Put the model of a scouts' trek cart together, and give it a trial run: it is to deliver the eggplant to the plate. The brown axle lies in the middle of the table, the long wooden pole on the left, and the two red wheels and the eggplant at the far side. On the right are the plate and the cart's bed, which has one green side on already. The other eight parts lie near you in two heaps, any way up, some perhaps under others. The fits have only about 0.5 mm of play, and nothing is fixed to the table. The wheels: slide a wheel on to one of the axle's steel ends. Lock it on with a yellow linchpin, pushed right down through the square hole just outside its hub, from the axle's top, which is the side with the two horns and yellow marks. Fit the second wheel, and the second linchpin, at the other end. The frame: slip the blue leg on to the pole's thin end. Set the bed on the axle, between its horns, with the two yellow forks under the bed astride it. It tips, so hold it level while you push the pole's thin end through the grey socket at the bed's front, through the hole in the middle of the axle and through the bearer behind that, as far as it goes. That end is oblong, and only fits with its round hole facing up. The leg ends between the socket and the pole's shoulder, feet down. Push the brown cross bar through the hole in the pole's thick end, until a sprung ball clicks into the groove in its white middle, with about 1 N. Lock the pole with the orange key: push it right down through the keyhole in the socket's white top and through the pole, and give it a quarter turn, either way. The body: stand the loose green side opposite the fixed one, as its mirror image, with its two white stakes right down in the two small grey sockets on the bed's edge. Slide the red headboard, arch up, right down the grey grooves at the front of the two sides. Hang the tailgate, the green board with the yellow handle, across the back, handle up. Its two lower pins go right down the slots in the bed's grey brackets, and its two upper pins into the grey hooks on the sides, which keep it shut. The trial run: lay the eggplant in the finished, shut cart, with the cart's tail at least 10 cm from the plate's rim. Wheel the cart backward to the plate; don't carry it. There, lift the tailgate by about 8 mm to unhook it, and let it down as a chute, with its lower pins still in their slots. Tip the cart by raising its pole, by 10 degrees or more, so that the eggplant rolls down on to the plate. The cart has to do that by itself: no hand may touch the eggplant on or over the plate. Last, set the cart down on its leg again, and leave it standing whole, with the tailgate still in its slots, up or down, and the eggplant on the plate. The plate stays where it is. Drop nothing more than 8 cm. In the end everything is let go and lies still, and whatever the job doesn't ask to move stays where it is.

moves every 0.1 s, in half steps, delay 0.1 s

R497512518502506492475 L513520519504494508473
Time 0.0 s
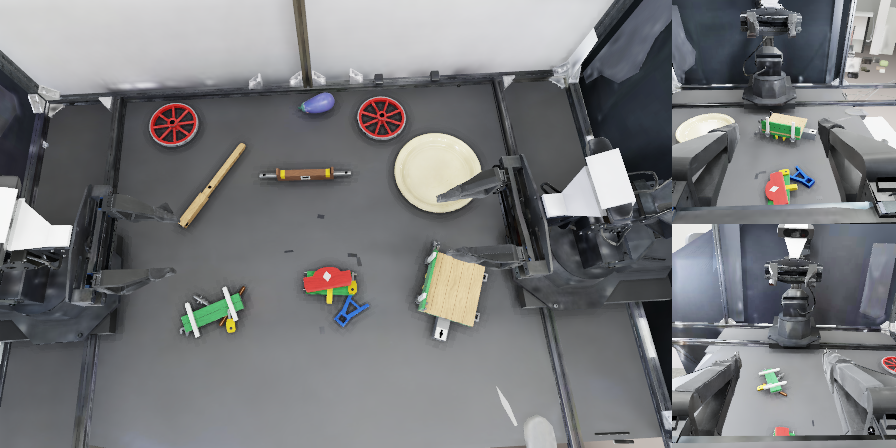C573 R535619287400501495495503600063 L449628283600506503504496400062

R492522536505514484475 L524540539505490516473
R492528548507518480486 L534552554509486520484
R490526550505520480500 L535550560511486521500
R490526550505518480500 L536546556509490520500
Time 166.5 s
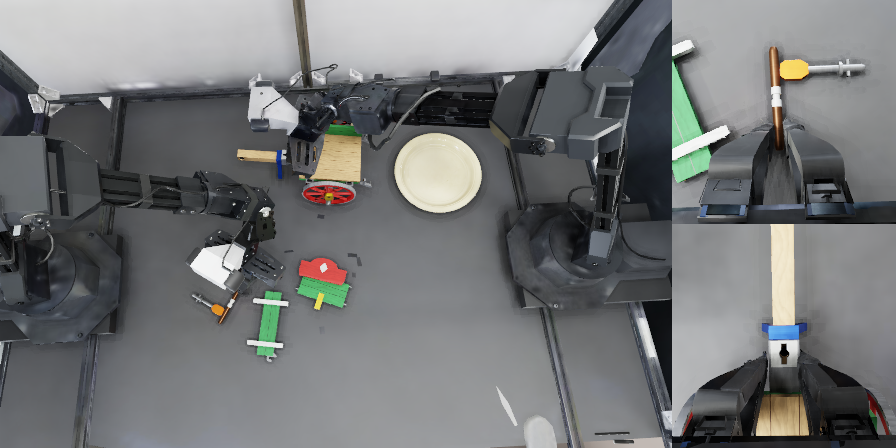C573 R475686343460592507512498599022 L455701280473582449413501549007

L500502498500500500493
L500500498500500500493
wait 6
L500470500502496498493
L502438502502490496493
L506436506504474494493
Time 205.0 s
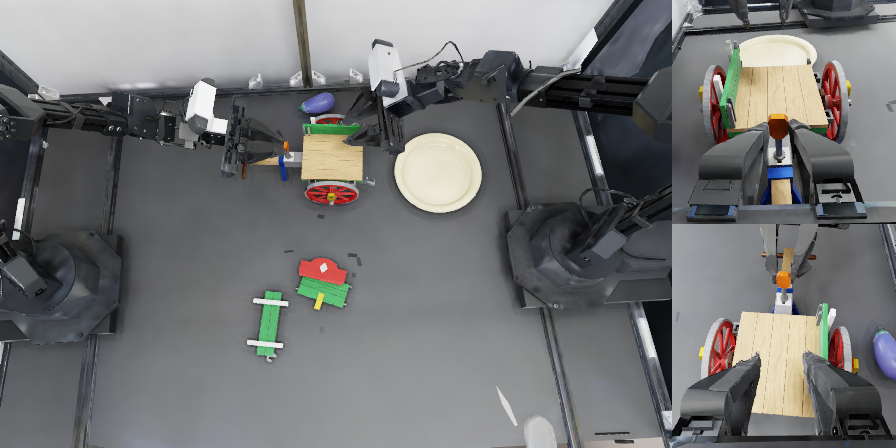C573 R503662344424565501502500600032 L476678343596526494494500400015

L498504504
L498504504
L498502502
L498504502
L498504502
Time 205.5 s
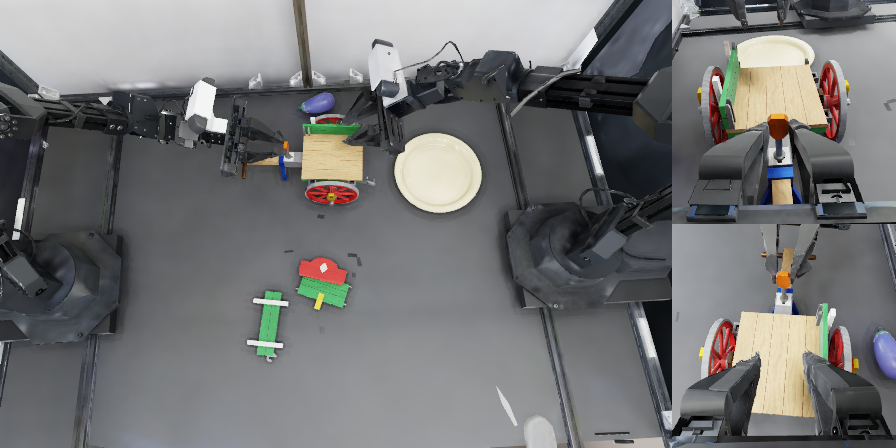C573 R503662344424565501502500600032 L476678343596526494493500400015

hold
L498502504
L498504502
L498504502500500502515
L498502502500500502515
L498502502500498502512
L502494502
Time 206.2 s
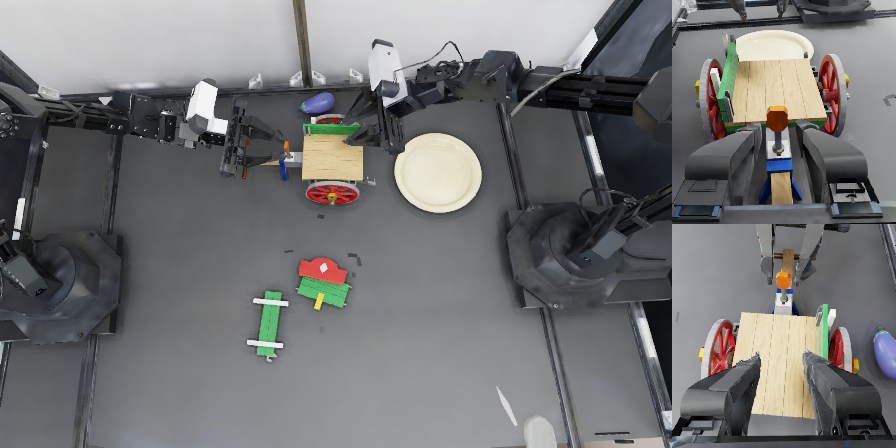C573 R503662344424565501502500600032 L476679343596528493493499400028

L502492502
L502492500
L502492498
R489500471500502500500 L484472499
R480498443500504498500 L468450499502502498500
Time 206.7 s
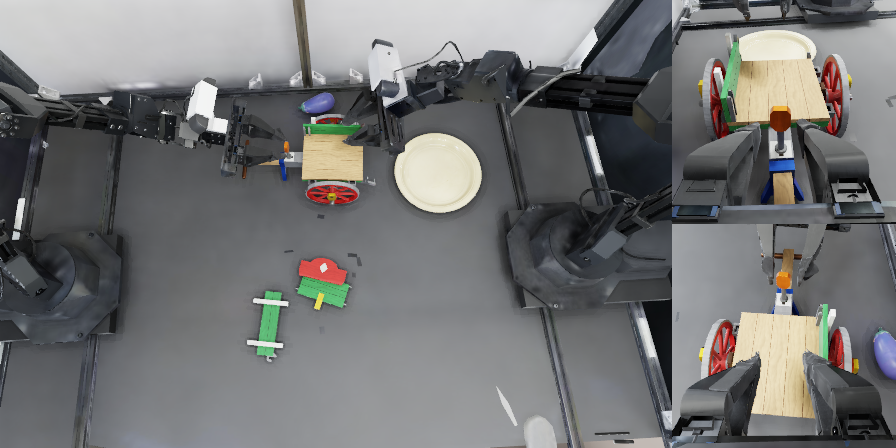C573 R503663344424565501502501600032 L475678343596528494494499400028

R475496421500504496500 L456436504
R474500417502502496500 L470456505
R475508421502504494500 L486480501
R477510423502504494500 L498494496
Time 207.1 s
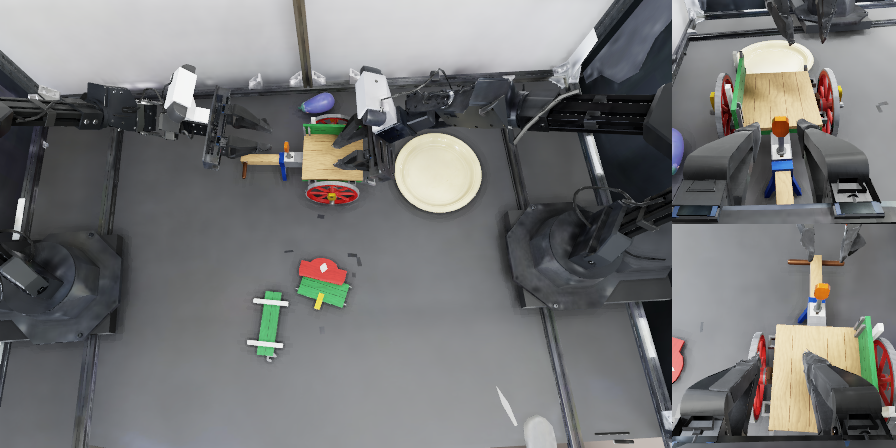C573 R498663331425566503504501600032 L470671344596527494494500400028

R479516425502504494500 L498496496
R479524425502502494500 L500494498
R479530427500504494500 L500496500
R486526451
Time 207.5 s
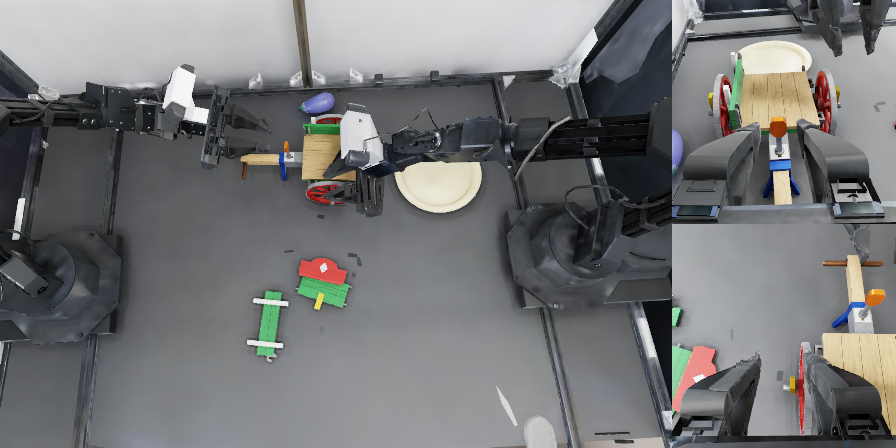C573 R494665318427568505507501600032 L470671343596527494493500400028

R484524451
R476520447502504498500
R469520433
R467520424504502502500
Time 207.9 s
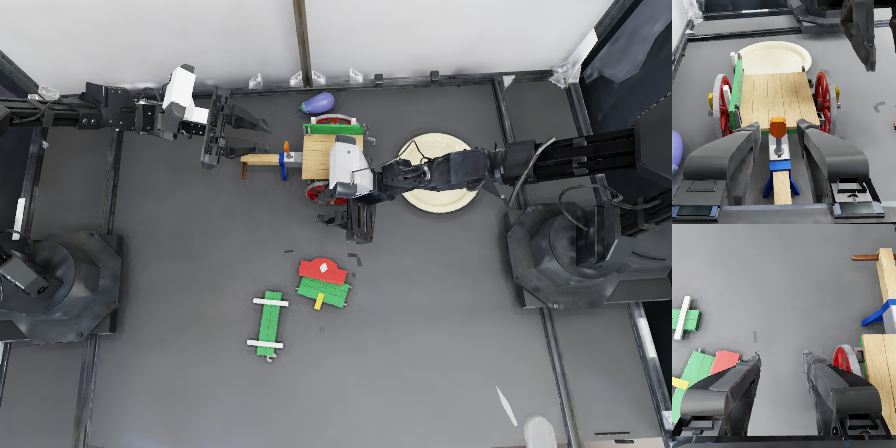C573 R491669308429570506510501599032 L470671343596527493493500400028

R467522426506502502500
R467522428506504504500
R469526429504504504500
R469526429504504504500
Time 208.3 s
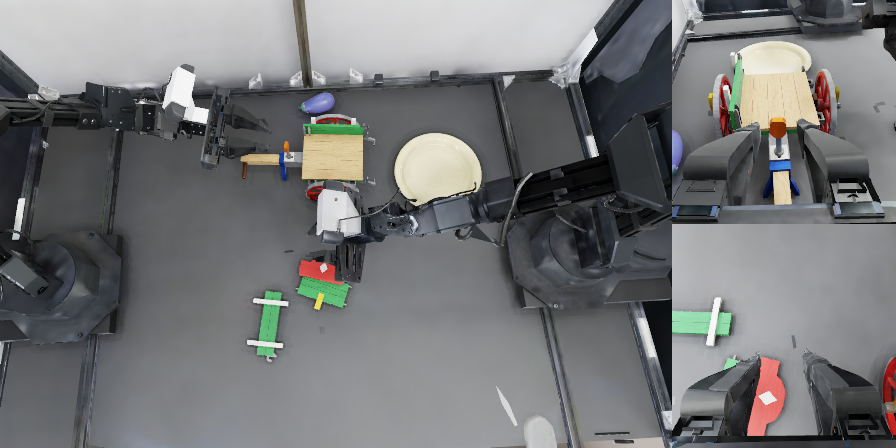C573 R486674294429570509512500599032 L470671343596527493493500400028

R469528431506502504500
R469530433504504506500
R471528441504504506500
R474522453504502506500
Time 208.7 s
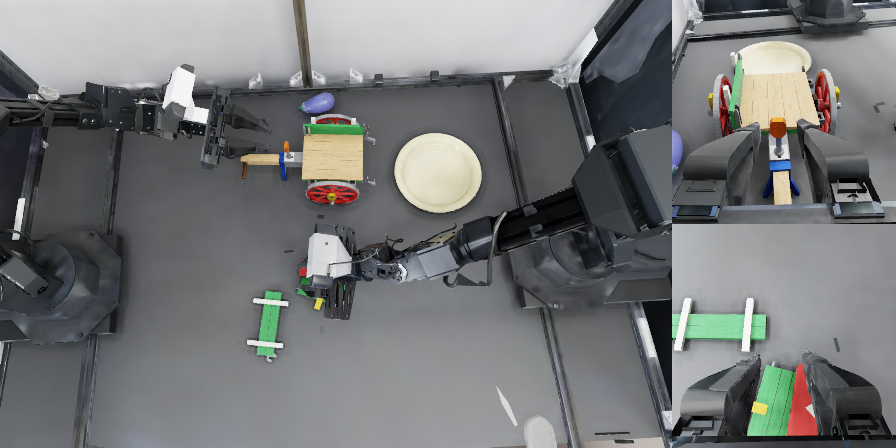C573 R482682281428569512515499599032 L470671343596527493493500400028

R478518461504502506500
R481510471504502506500
R481508481504500506500
R483510485
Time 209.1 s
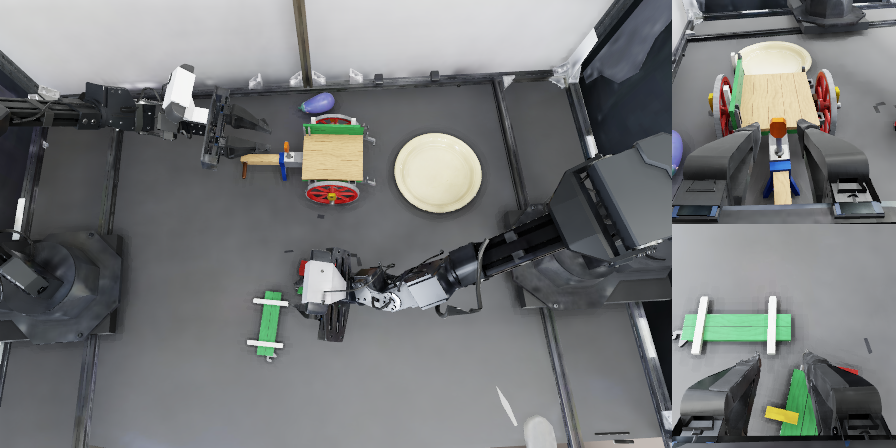C573 R480685276427567514516498599032 L470671343596527494493500400028

R484508491
R484504491
R486504491
R486504491502500506500
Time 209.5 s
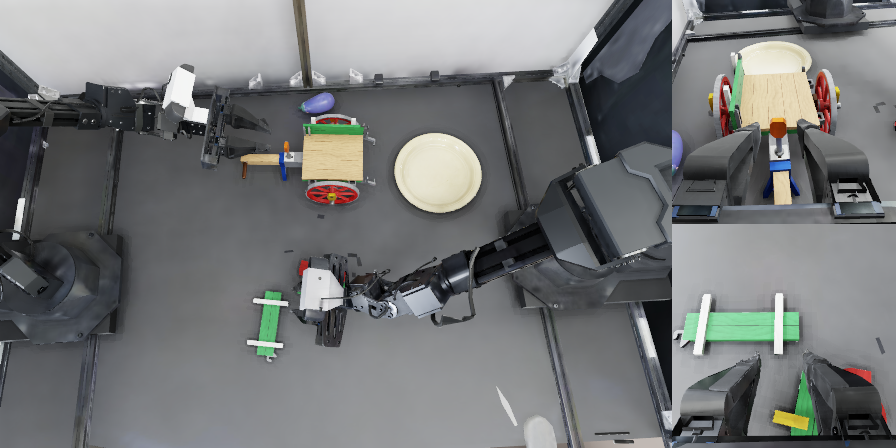C573 R479688274427567514516498599032 L470671343596527494493500400028

R486506491
R486500493
R488494495
R490490498
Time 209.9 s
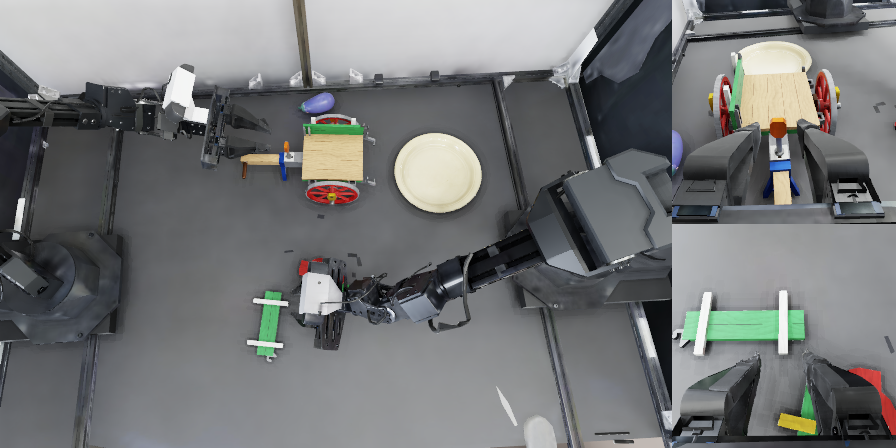C573 R479691273427567514517498599032 L470671343596527494493500400028

R492490498
R492490498
R490490498
R492492498
R496498500
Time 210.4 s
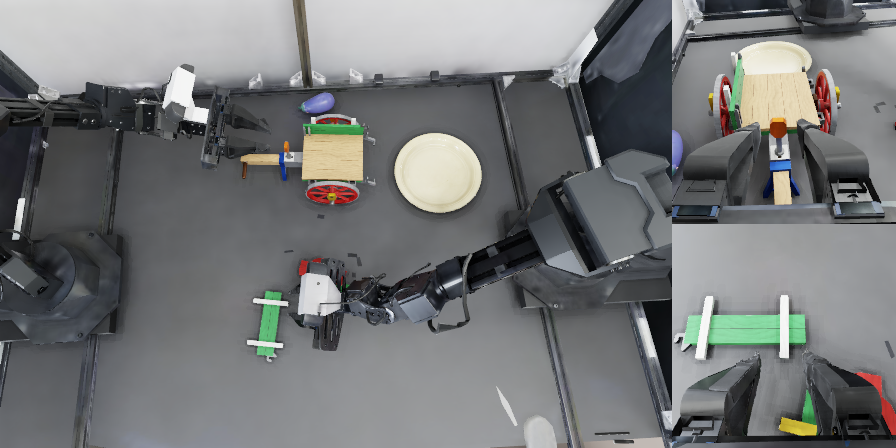C573 R478690273426566514517497599032 L470671343596527494493500400028

hold
hold
R492510502
R488520501502502500500
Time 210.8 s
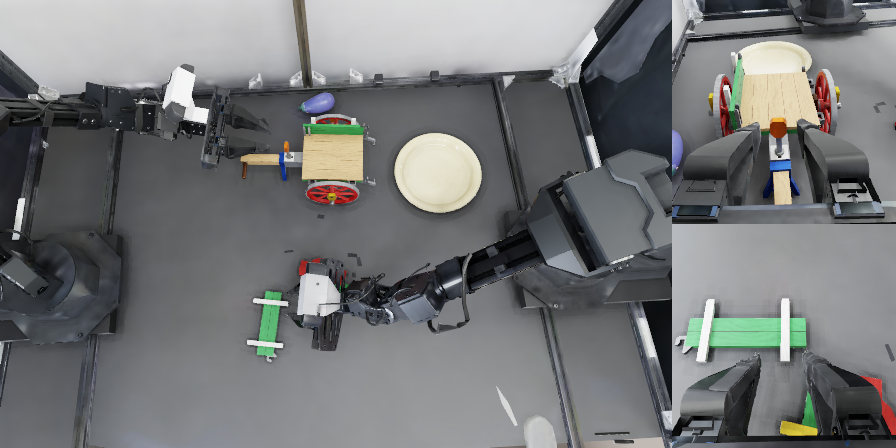C573 R477690273425565514516497599032 L470671343596527494493500400028

R490520504
R490520506
R490516502
R490516504502500500500
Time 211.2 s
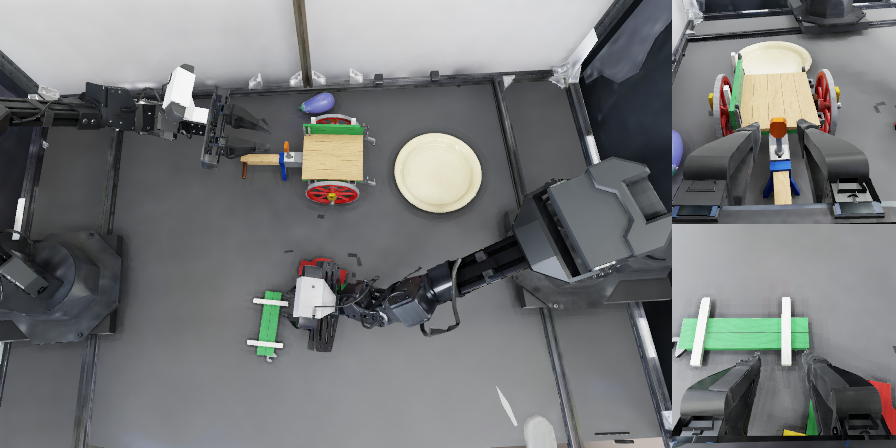C573 R475694273426565515517496599032 L470671343596527494493500400028

R494512506
R494512506
R494512508
R492514508
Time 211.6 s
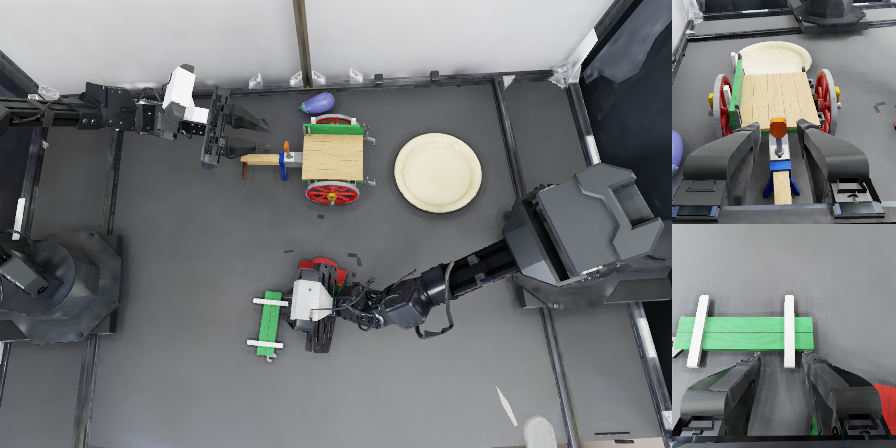C573 R474696272426565515516496599032 L470671343596527494493500400028

R496510510
R498504508
R498500510
R500502510
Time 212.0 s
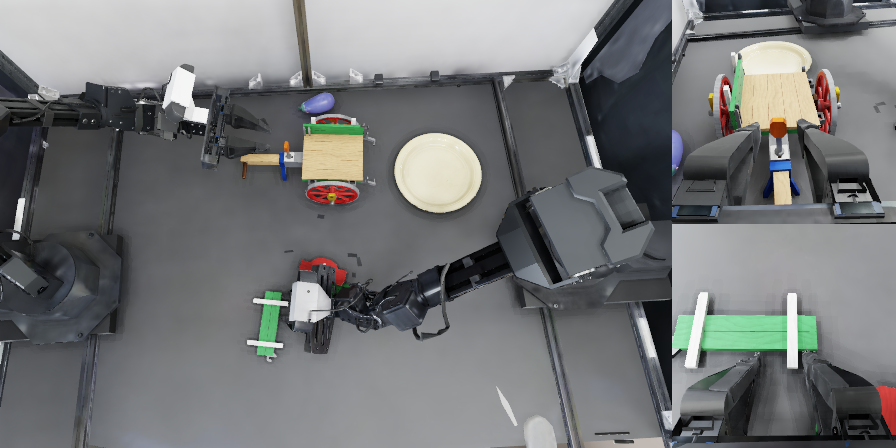C573 R474697272426565515516496599032 L470671343596527494493500400028

R498500510
R500500510
R500500510
R498498508
R500500504
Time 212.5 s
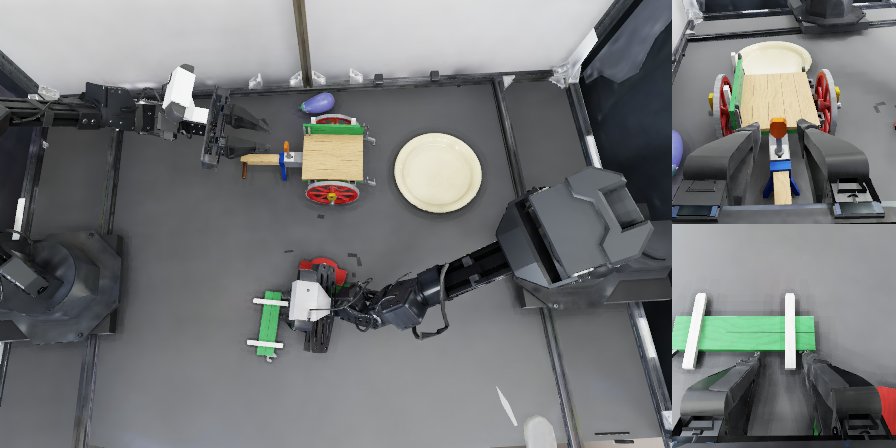C573 R474697273426565515516496599032 L470671343596527494493500400028

hold
hold
hold
hold
R500500498500498498467
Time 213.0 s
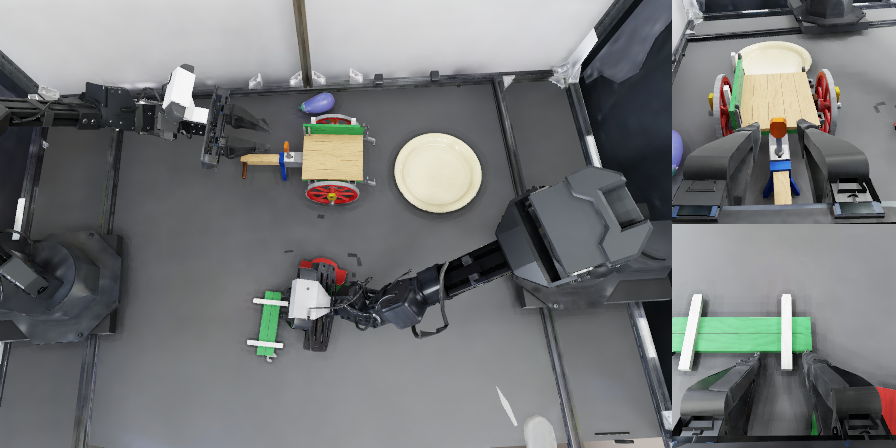C573 R474697273426565515517496598032 L470671343596527494493500400028

R500500500500500500467
R500498500500500500481
R498498500500500500493
R500498500500500500494
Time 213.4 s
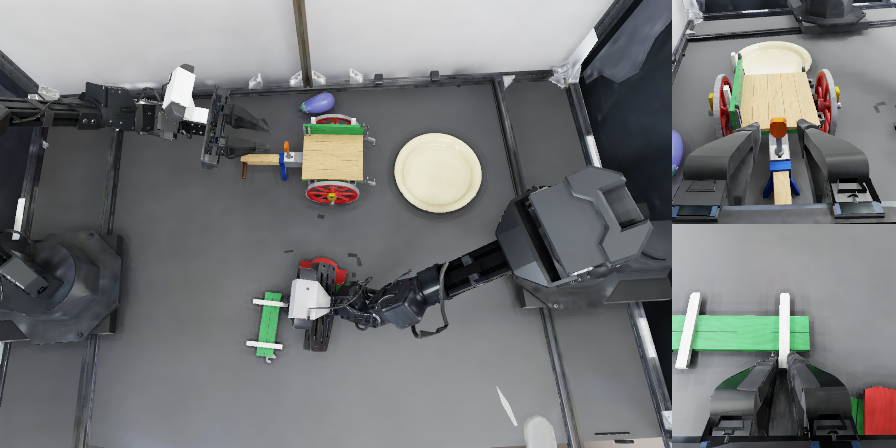C573 R474697273426565516517496598007 L470671343596527494493500400028

R500500500500500500494
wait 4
R504468502500498500494
R508438506502496500494
R511422523504484496494
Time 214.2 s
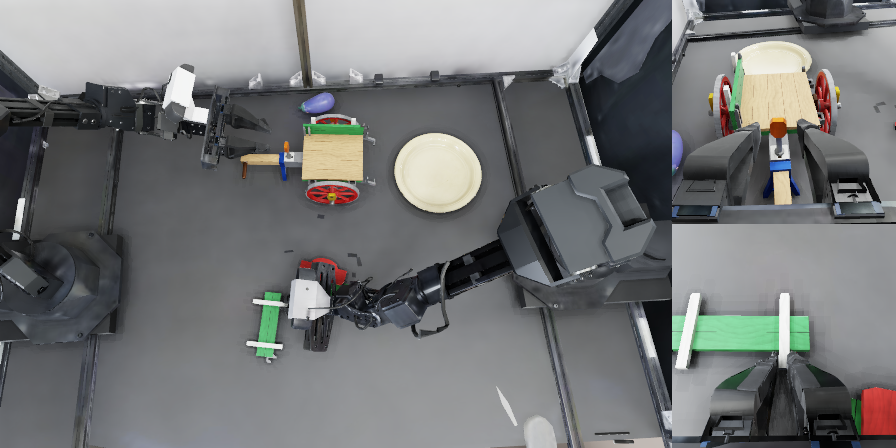C573 R473693273425565515515494599007 L470671343596527494493500400028

R516426537508470492494
R520442551510466490494
R522450555514464491494
R516452547518462491494
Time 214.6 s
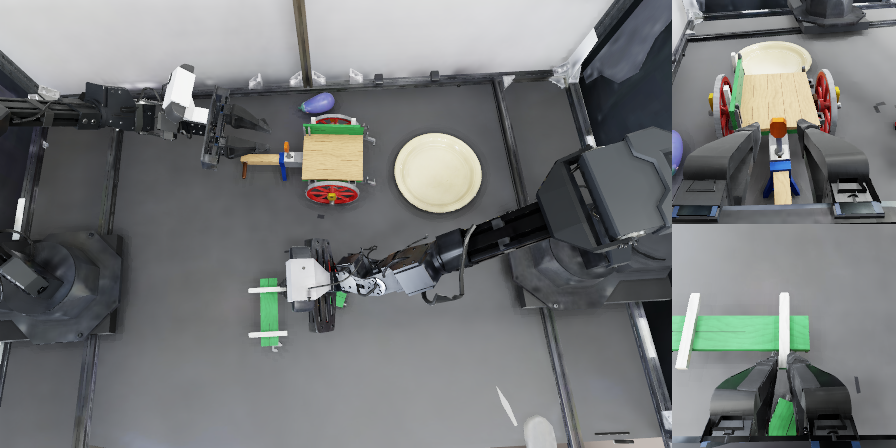C573 R474682279426567506499489599007 L470671343596527494493500400028

R512452541520460491494
R512456541523462489494
R512456539525464489494
R510460538529466489494
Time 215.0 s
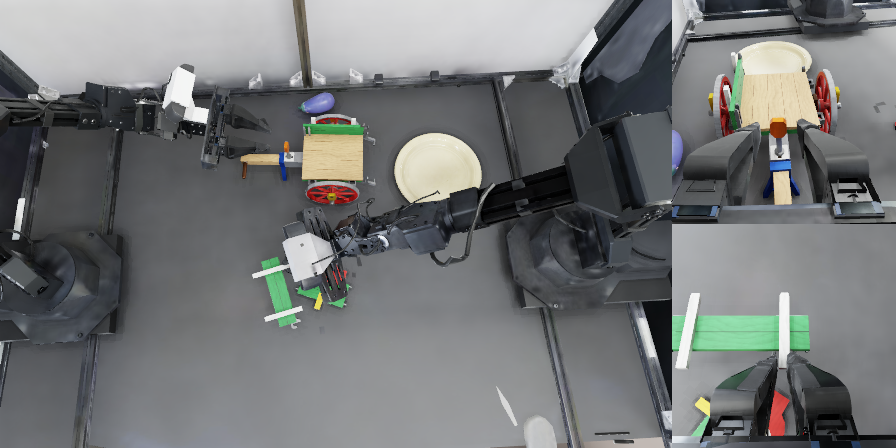C573 R477674287430572498472476593007 L470671343596527494493500400028

R510464540529468489494
R508464540529468489494
R510466540529470487494
R508466538529472487494
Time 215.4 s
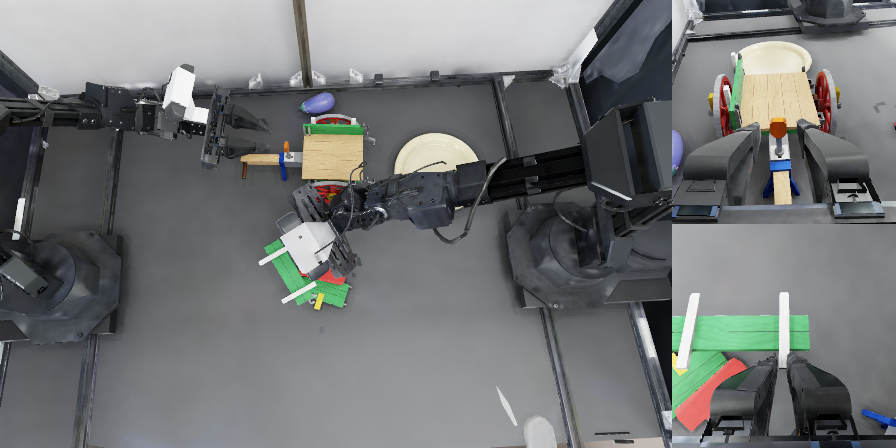C573 R479670292436577497454464581007 L470671343596527494493500400028

R508468538531474485494
R508468536531474485494
R508470536531474483494
R508478536531476481494
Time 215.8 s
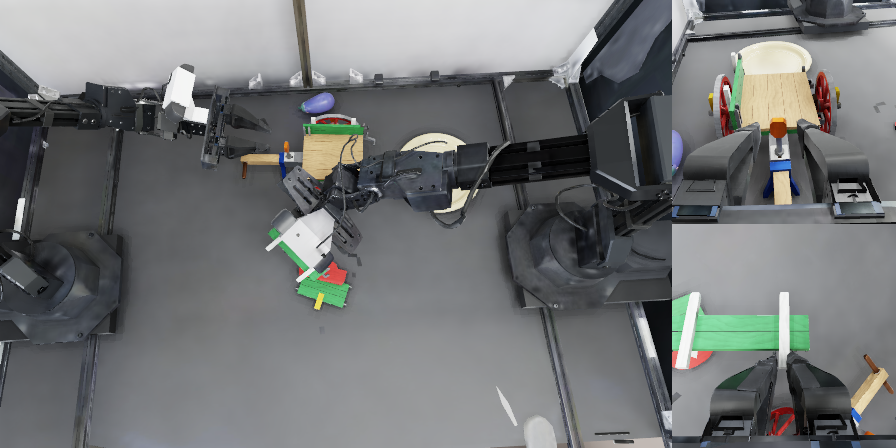C573 R481666298445583503435455562007 L470671343596527494493500400028

R510486538531478479494
R510488536531480477494
R508488538531480477494
R508486536533482477494
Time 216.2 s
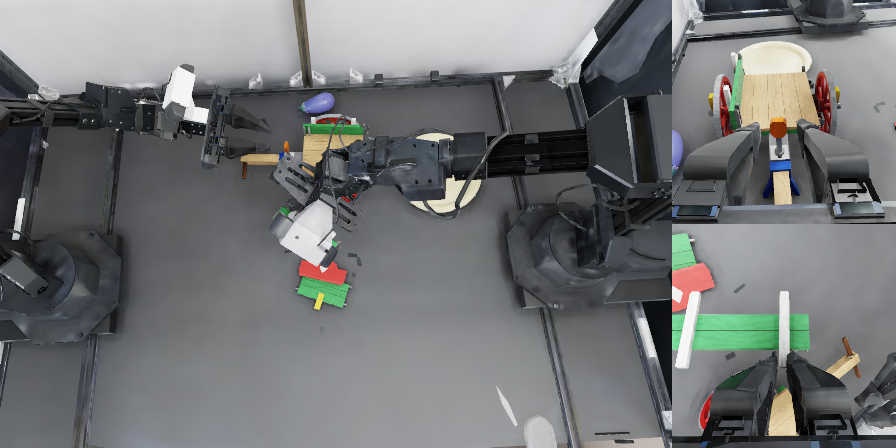C573 R483664304453587512424453545007 L470671343596527494493500400028

R508486534533482475494
R509488532533484473494
R509488530533484473494
R507490524533484473494
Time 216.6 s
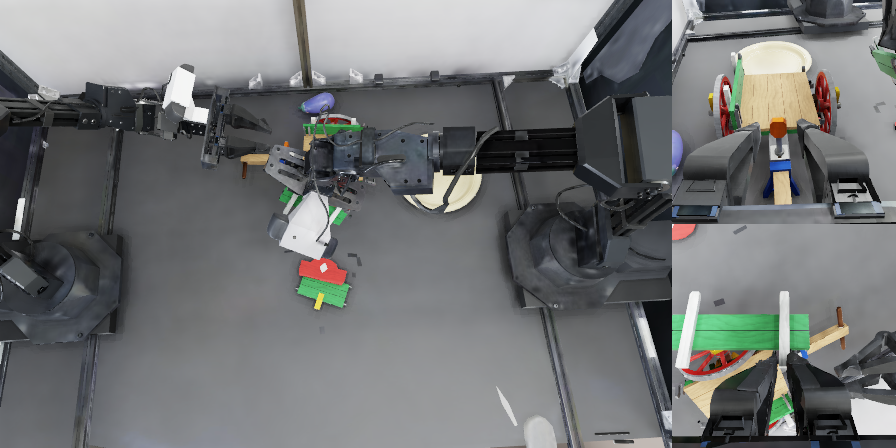C573 R485661312464590526414457528007 L470671343596527494493500400028

R507490524531486471494
R507490524531488471494
R507492526533490469494
R507494524533492469494
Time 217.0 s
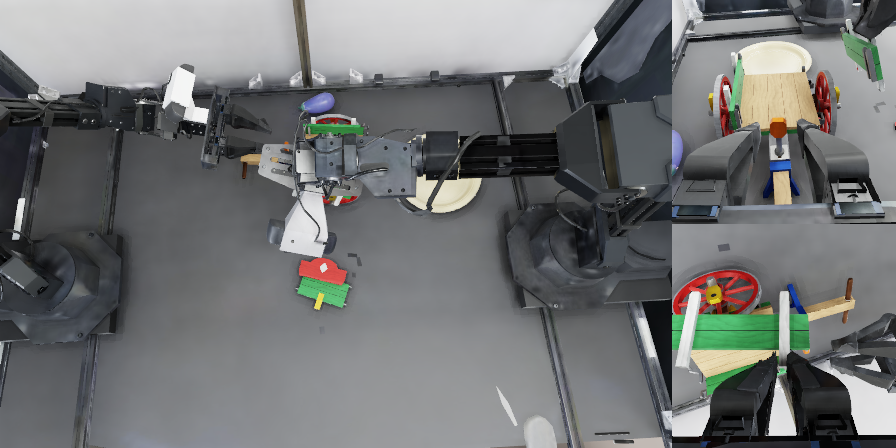C573 R487660318476588541406468514007 L470671343596527494493500400028

R509494524533494467494
R507498524531496467494
R509500524531496467494
R507516516525498475494
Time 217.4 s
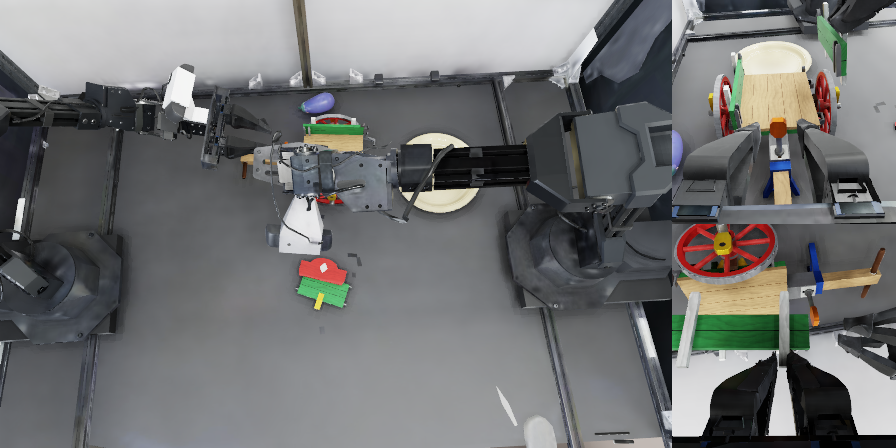C573 R489660325492580559401486506007 L470671343596527494493500400028

R508528508517498481494
R506530498511498486494
R506526496507498488494
R504526494504498492494
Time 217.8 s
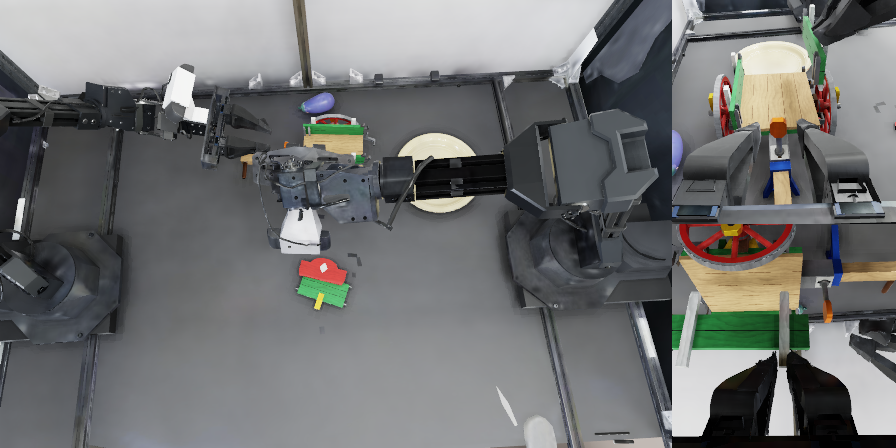C573 R489664327498575566400494504007 L470671343596527494493500400028

R502526492
R502526492
R502526490500500498494
R500526490
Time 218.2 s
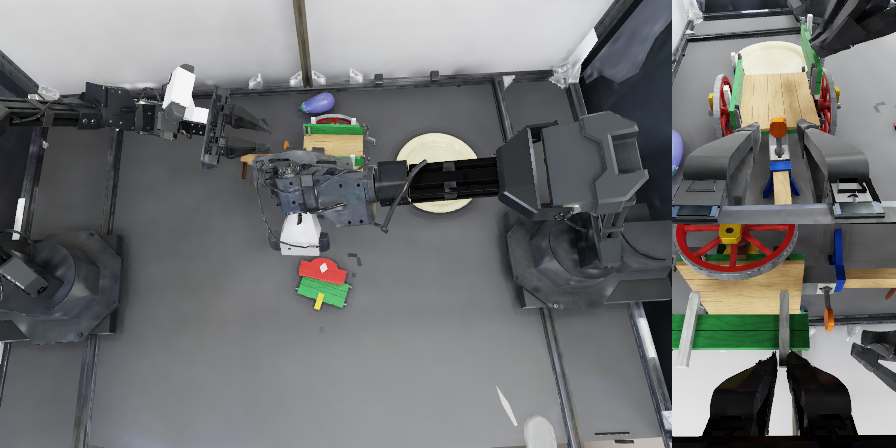C573 R489667327499575566400494504007 L470671343596527494493500400028

R502524490
R504516490
R504512490
R504510490
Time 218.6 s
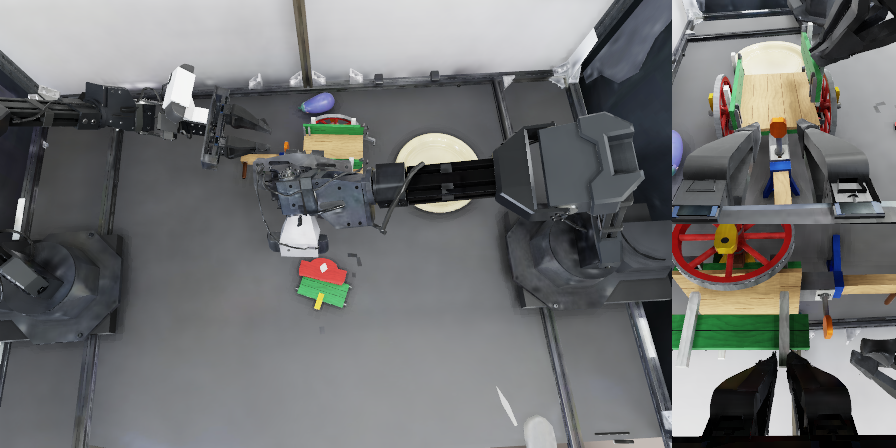C573 R489668327498575566400494505007 L470671343596527494493500400028

R504510490
R504512490
R504506492
R504504496
hold
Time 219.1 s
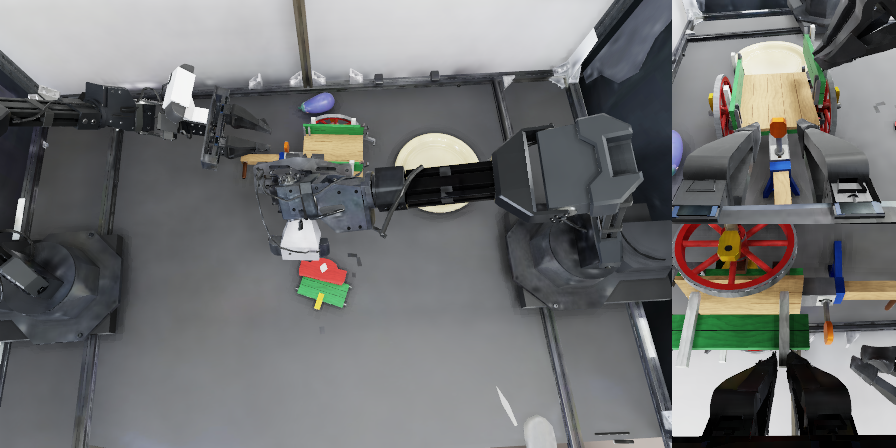C573 R489670326499575566400495504007 L470671343596527494493500400029

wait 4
R498484500500498504494
R498466498502498508494
R498466500500500510494
R498472498500500508494
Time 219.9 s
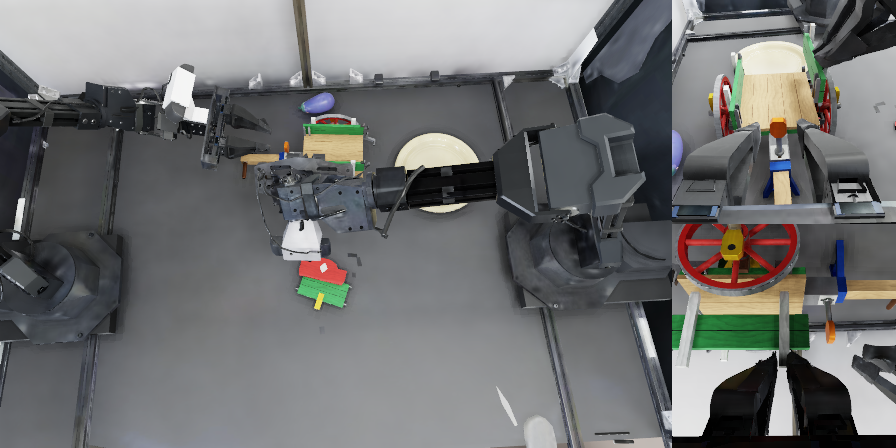C573 R489668326498575566400494504007 L470671343596527494493500400028

R500492500
R502506500498500502494
R500506500
R500508500498498500494
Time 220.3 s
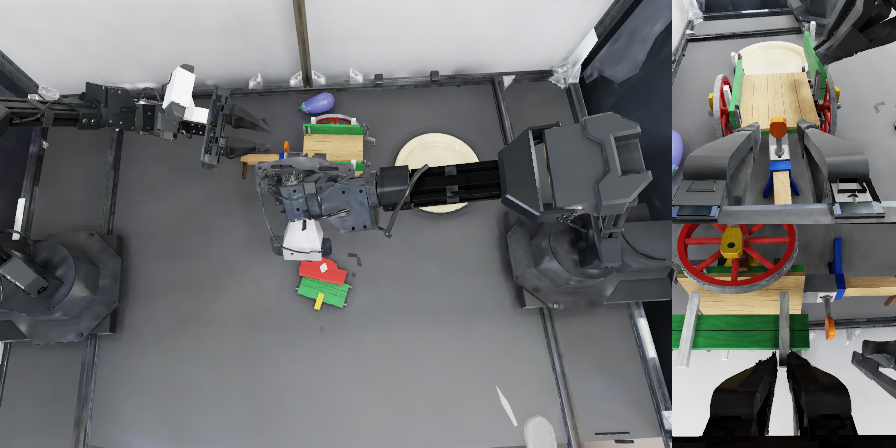C573 R490668326497575566400493504007 L470671343596527494493500400029

R500512498
R500514498
R502518500
R500514498
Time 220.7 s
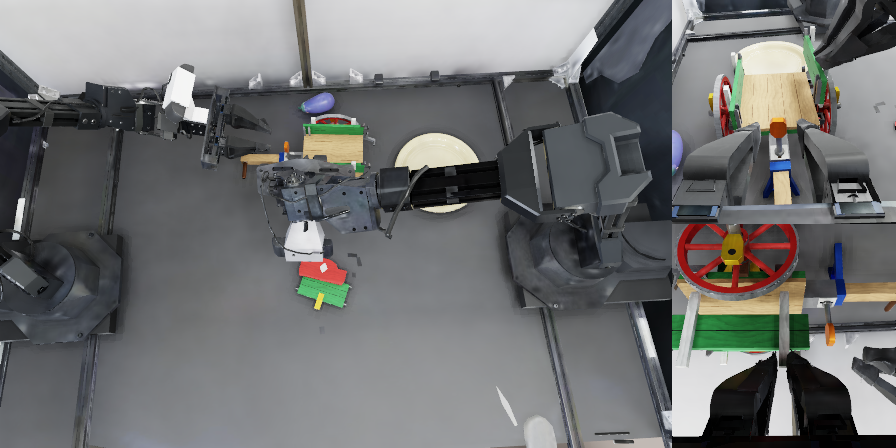C573 R490670326497575566400493503007 L470671343596527494493500400028

R500508500
R498504500
hold
hold
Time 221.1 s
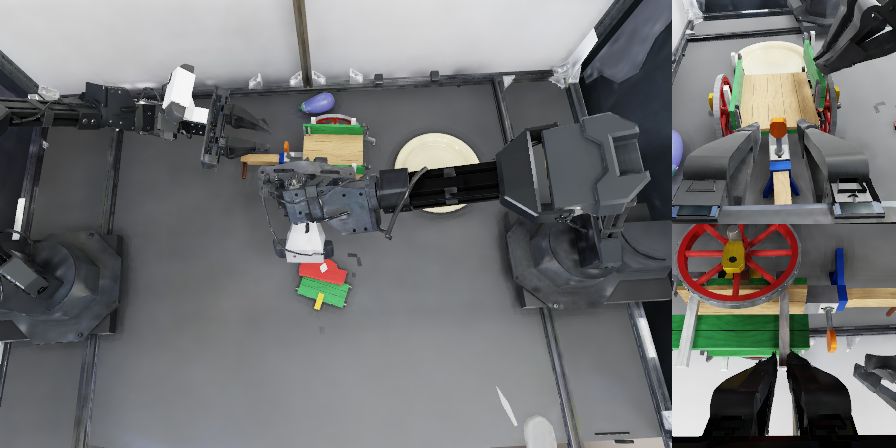C573 R490672326497575566400493503007 L470671343596527494493500400029

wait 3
R496496500
R492490502498500502494
R488484501498500504494
R484482501500500506494
R488486501
R492488502
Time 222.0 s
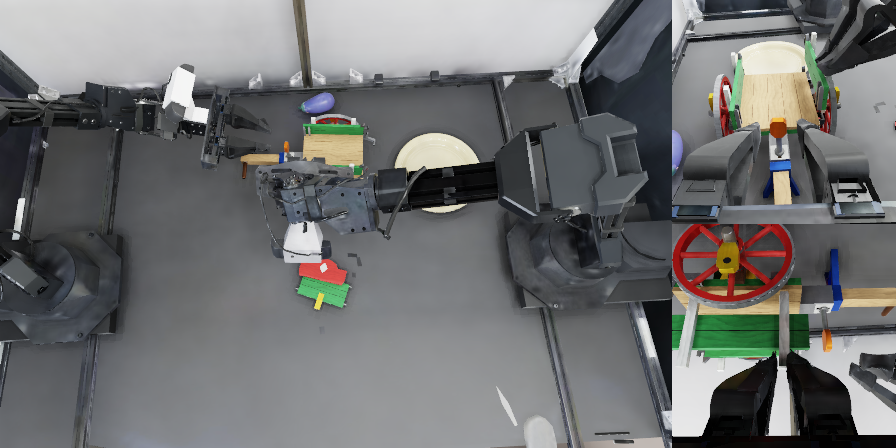C573 R489671325496576565400492503007 L470671343596527494493500400029

R496494502
R500498502500500500494
R504502500500500498494
R508508500500500496494
R506508500
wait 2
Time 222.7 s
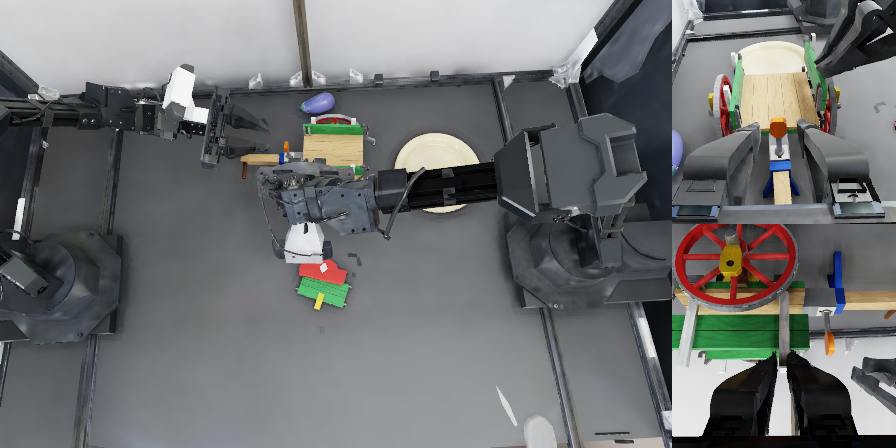C573 R490672325497576565400493503007 L470671343596527494493500400029

hold
R502502502
R500504500
R500506502
R500510502
R500514502
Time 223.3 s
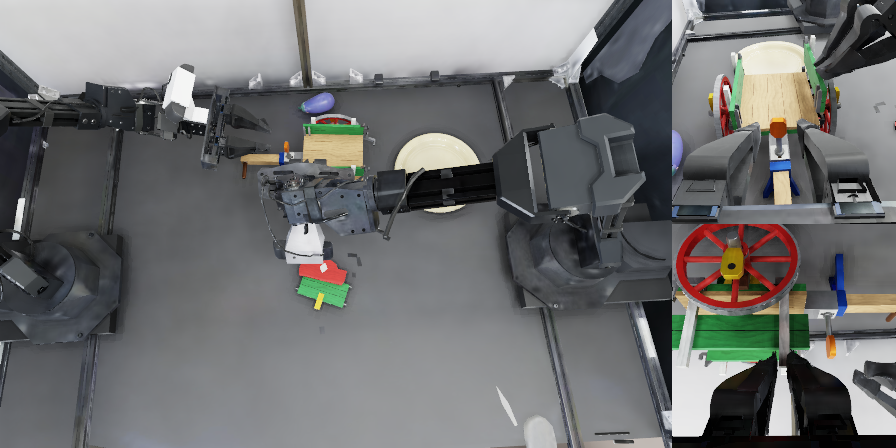C573 R490673325497576565400494503007 L470671343596527494493500400029

R500516502
R500516502
R500514500
R500516502
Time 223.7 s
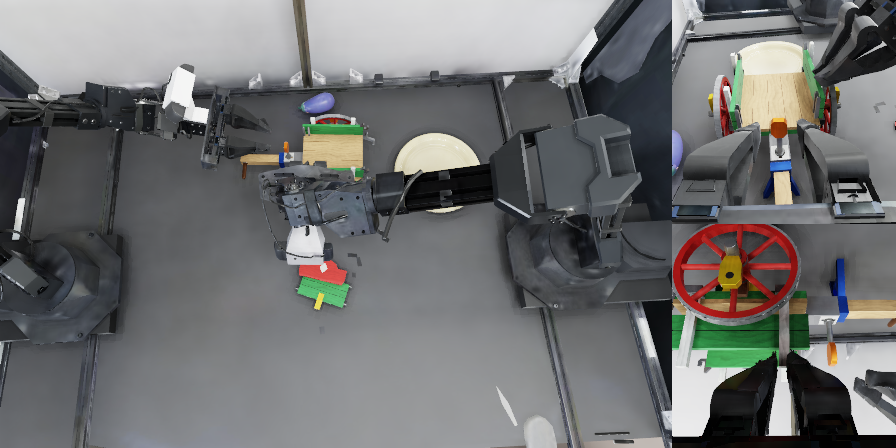C573 R490675326497575566400494503007 L470671343596527494493500400029

R500516502
R502516502
R500508500
R500504500
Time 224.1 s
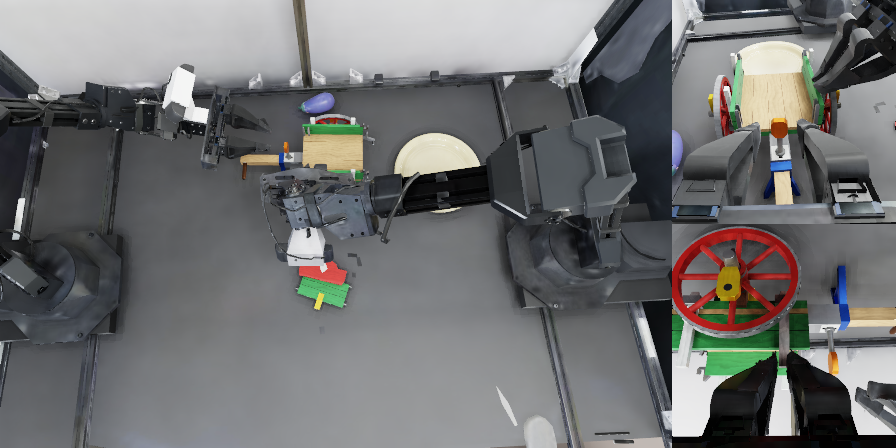C573 R490678326497575566400494502007 L470671343596527494493500400029

hold
hold
R500504500
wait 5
R500500500
hold
hold
hold
R500500500500500500514
R500500500500500500512
R500500500500500500508
R498494502
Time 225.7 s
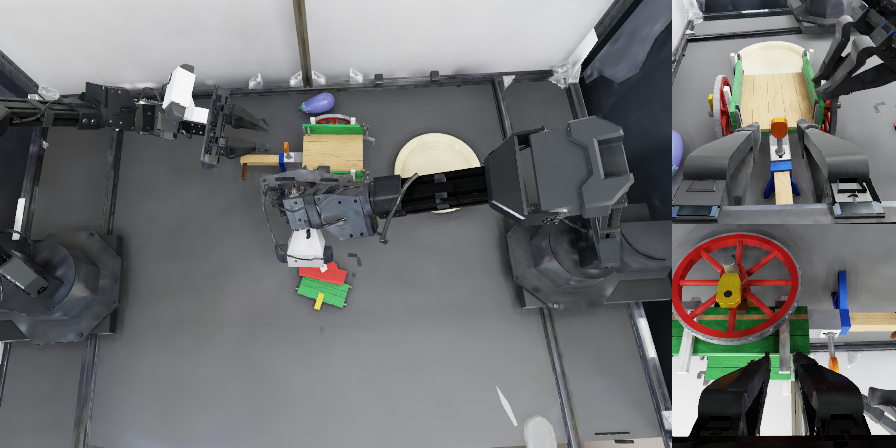C573 R490679325497576565400494503017 L470671343596527494493500400029

R500494502
R500494502
R500494502
R500494502
R500494502
R500496500
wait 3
R500494500
hold
hold
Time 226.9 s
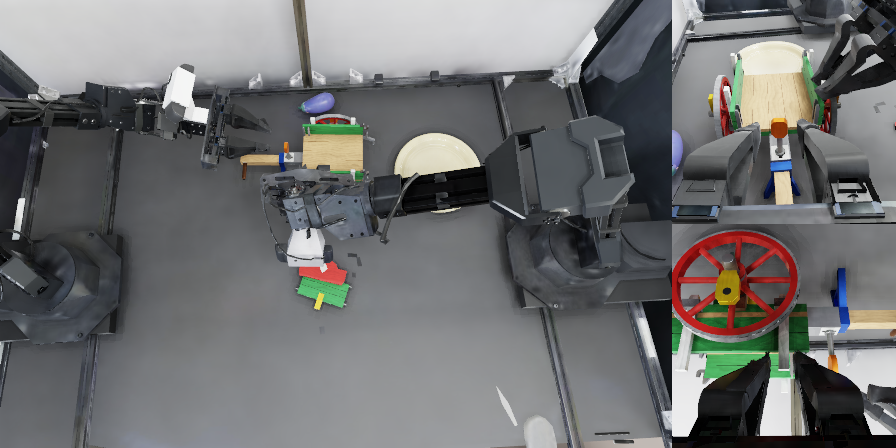C573 R490678325497576565400494503017 L470671343596527494493500400029

hold
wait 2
R500472492500502502500
R501444484500502506500
R497420478498504508500
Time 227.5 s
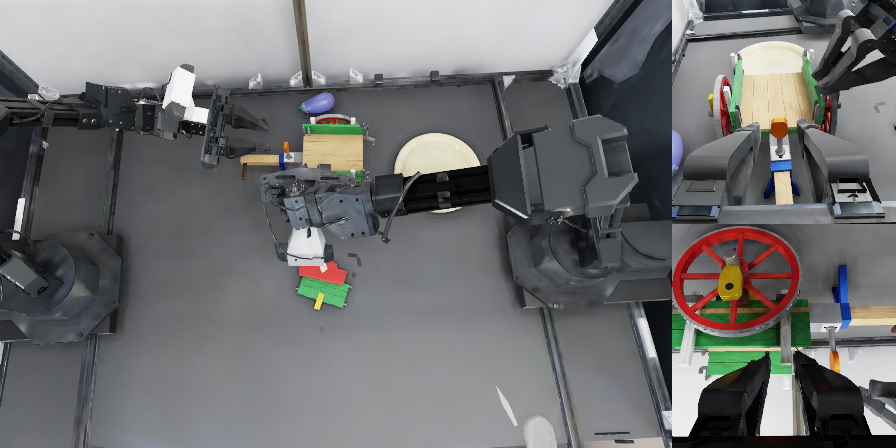C573 R491675325498576566400493505017 L470671343596527494493500400029

R491436478498500508500
R513464479494512510500
R539484482489524514500
R553492484485532517500
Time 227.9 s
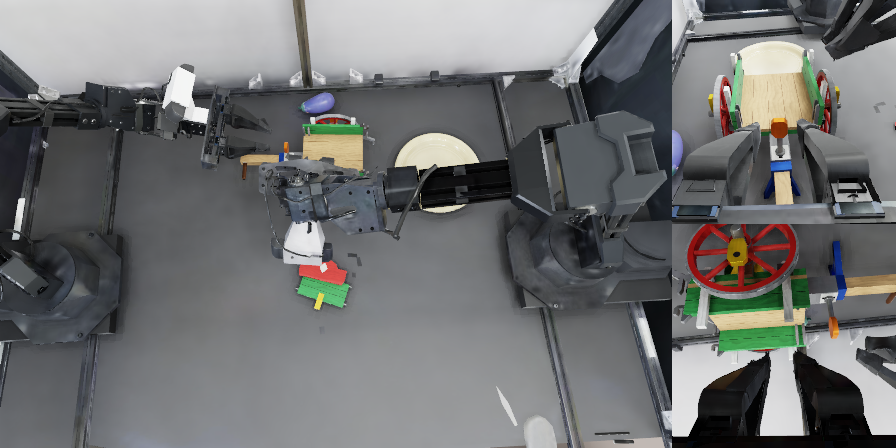C573 R493666323498577563402487513017 L470671343596527494493500400029

R555498488485534519500
R554498492485534519500
R554502496483536519500
R556502496483536519500
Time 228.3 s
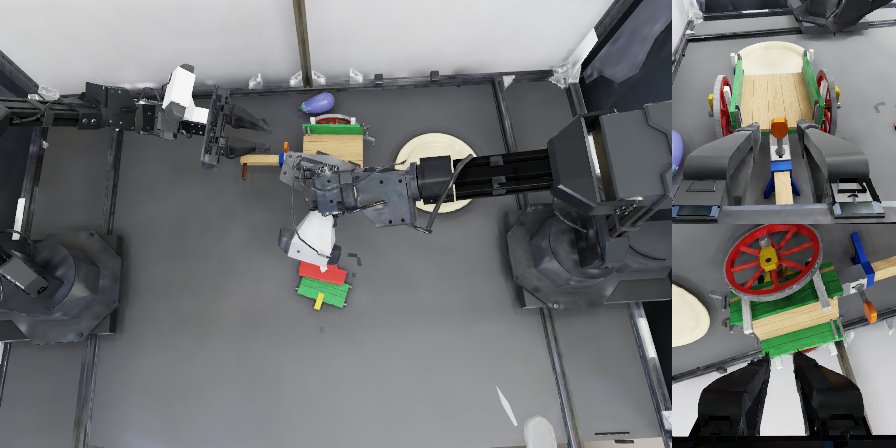C573 R500664320500582557408477531017 L470671343596527494493500400029

R554504496483536519500
R554502494483536519500
R554504494483536517500
R552504494485536517500
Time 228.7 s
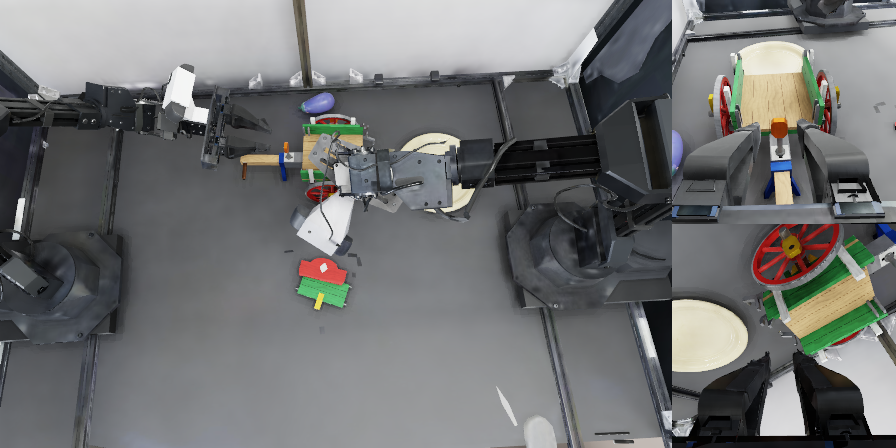C573 R509662320500587549421470553017 L470671343596527494493500400029

R552504494485536519500
R552506494483536519500
R552506494483536519500
R552506494483538517500
